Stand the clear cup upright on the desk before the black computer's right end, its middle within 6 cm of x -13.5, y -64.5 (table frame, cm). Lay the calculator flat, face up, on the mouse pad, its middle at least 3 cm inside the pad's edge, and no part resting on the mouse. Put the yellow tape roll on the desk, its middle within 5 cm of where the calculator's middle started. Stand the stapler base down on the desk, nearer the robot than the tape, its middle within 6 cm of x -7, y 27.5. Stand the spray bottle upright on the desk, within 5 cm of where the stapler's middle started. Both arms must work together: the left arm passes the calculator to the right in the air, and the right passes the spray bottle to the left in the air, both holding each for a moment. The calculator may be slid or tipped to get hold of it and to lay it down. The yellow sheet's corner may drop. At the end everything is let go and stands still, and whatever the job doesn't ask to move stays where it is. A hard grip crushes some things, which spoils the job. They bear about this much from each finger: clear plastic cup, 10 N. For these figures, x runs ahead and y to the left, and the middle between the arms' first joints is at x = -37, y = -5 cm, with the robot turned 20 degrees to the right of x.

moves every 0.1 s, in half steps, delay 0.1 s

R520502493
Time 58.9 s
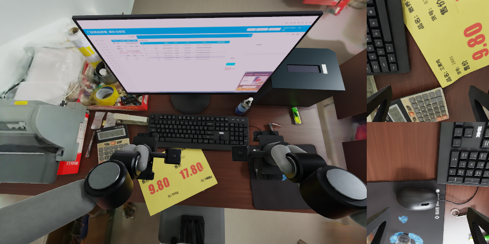C575 R557626257500600503502497600089e610539198 L468629255501600497494497400089e410541207

R544504488
R581508478
R599512468498504500500
R616514461498506498500e497440424
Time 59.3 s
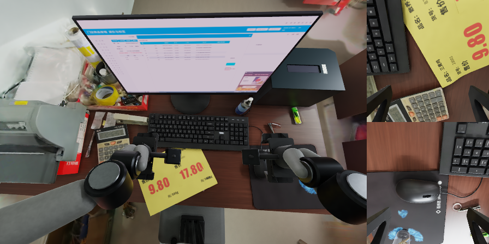C575 R568627253499600503501497600089e611534190 L468629255501600497494497400089e410541207

R620514461498506498500e491446430
R627506470500506498500
R625498480504504498500
R623508467500506496500
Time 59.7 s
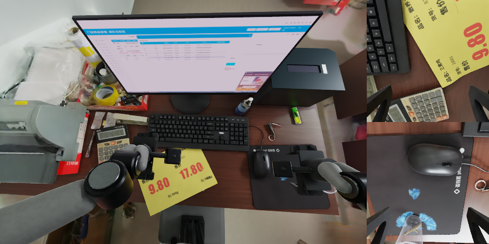C575 R590630245498600500502500600089e610525178 L468629255501600497494497400089e410541207

R622510463500506496500
R615510465
R615508467
R591506474
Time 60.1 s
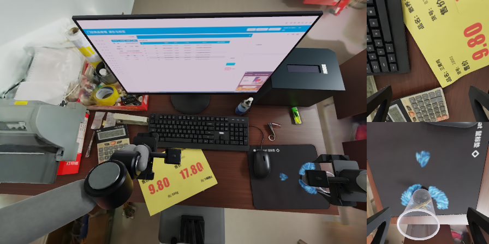C575 R612633238498600500505500600089e609522172 L468629255501600497494497400089e410541207

R567506479500502498500
R536502492
R514500499
R504498504
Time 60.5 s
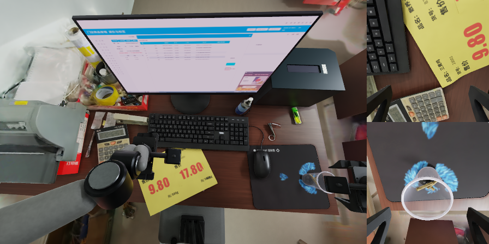C575 R620634235499600500506500600089e609521172 L468629255501600497494497400089e410541207

R504498502
R504498502
R504500502
R504500502
hold
R504498500
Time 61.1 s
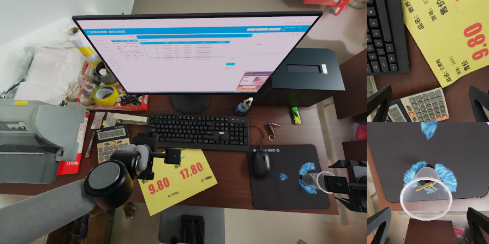C575 R621633235499600500506500600089e609522172 L468629255501600497494497400089e410541207

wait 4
R502516498
R504534494
R500548492
R494552494
R492552494
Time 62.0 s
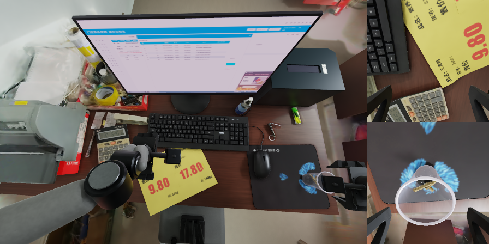C575 R622640235499600501505499600089e610524175 L468629255501600497494497400089e410541207

R496550496
R498532496496500500495
R498514496496500500495
R498502498498500500495
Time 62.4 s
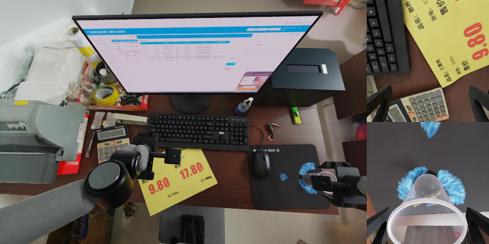C575 R621646235498600500505500600084e611528178 L468629255501600497494497400089e410541207

R500502496498502498495
R500502496498502498495
R498500498498500500495
R498502496498500500495
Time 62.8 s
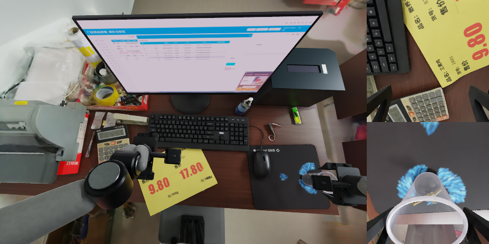C575 R622646235499600500506500600077e611528178 L468629255501600497494497400089e410541207

R496502498500500500495
R498502498500500500495
R500500500500500500495
R500500502500500500495
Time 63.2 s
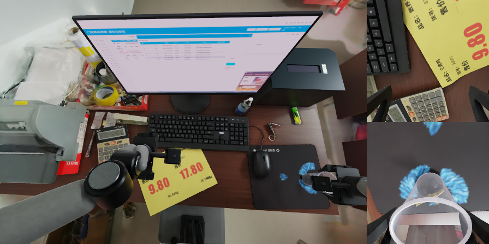C575 R622647234499600499506501600069e611528178 L468629255501600497494497400089e410541207

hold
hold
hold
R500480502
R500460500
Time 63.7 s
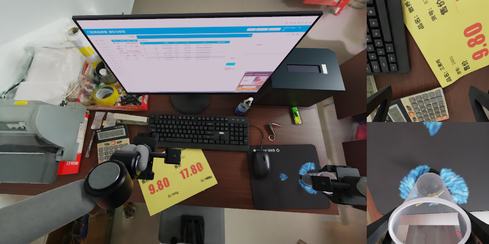C575 R622646234499600499506501600068e611527177 L468629255501600497494497400089e410541207

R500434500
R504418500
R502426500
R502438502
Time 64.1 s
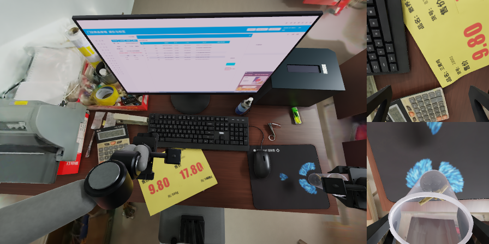C575 R622633234500600499506501600066e609522172 L468629255501600497494497400089e410541207

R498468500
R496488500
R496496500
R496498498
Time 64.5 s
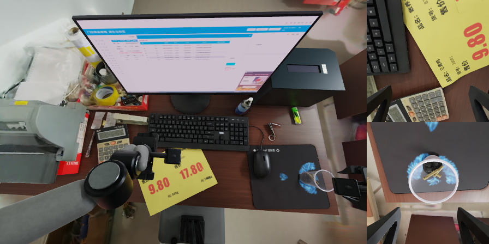C575 R623629234501600499506501600066e608519169 L468629255501600497494497400089e410541207

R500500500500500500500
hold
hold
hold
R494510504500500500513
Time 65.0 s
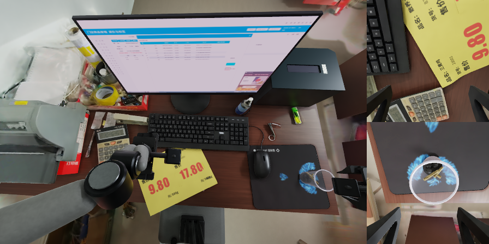C575 R622629234500600499506501600066e608520170 L468629255501600497494497400089e410541207

R486524509502500502513
R482534511502500502519
R484538509502500502512
R492542502500502500507
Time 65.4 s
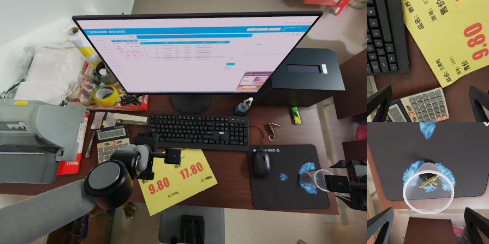C575 R619634237499600500505500600089e609522172 L468629255501600497494497400089e410541207

R498544500
R506530498
R504526498
R508526500
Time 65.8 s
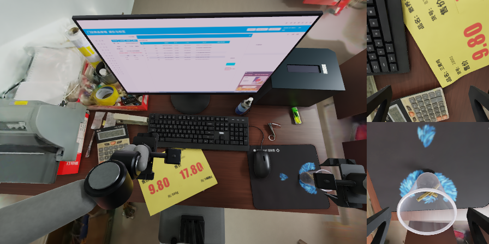C575 R618640237498600500506500600089e610525176 L468629255501600497494497400089e410541207

R506528498
R504520498
R506516498
R508516498
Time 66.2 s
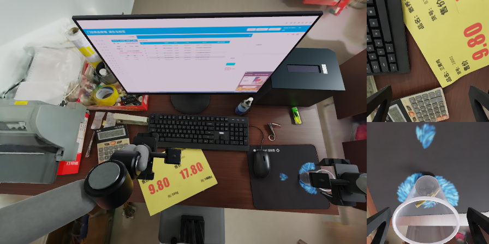C575 R617643237498600500506500600089e611527177 L468629255501600497494497400089e410541207

R508516498
R506516498
R506516498
R506516498
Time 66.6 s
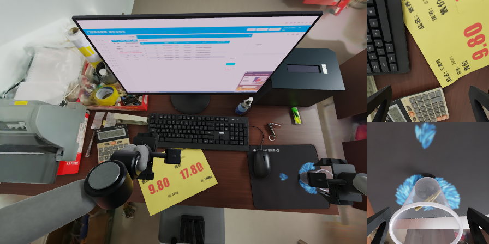C575 R618646237498600500506500600089e611528178 L468629255501600497494497400089e410541207

R506512498502500498495
R506506498502500498495
R508504498500500498495
R508502498500500498495
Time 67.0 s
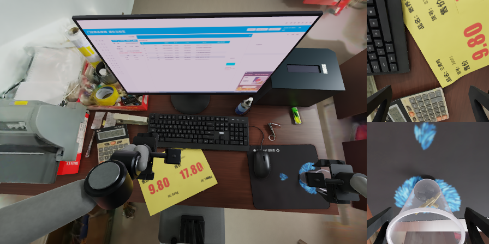C575 R618647237498600500506500600084e612529179 L468629255501600497494497400089e410541207

R506502498500500498495
R504502498500500498495
R504502498500500500495
R504502498500500500495
